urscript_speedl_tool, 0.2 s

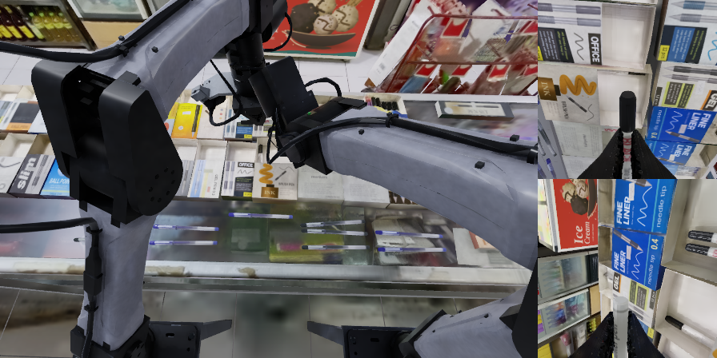R 55 432 347, 8 70 71, 1 71 -71, 11. L -19 426 350, 10 99 -3, -1 3 100, 8. Camera 558, 0 89 45, 100 0 0

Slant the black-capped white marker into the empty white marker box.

speedl(in_tool([0.000, 0.000, 0.000, 0.00, 0.00, 0.00]), a=5) # right
rq_move(251) # right
speedl(in_tool([0.000, 0.000, 0.000, 0.00, 0.00, 0.00]), a=5) # left
rq_move(242) # left
